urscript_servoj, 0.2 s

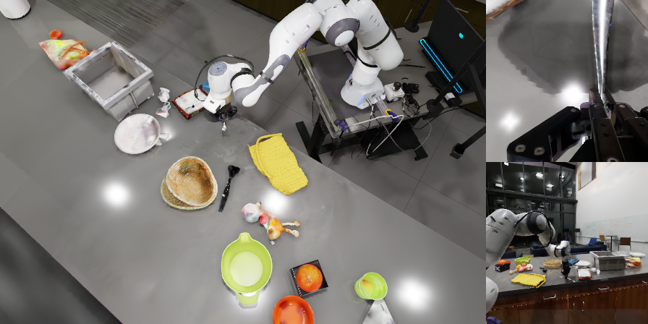R joints 4 39 -4 -93 3 133 -82, 691 9 13, 1 -1 -100, -99 14 -1, 7. Camera 809 853 1235, -11 -44 -89, -96 26 -2
servoj([0.0695, 0.6779, -0.0622, -1.6314, 0.0479, 2.3156, -1.4387])
rq_move(234)

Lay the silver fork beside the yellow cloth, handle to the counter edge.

servoj([0.0683, 0.6013, -0.0616, -1.6325, 0.0492, 2.2369, -1.4403])
rq_move(255)
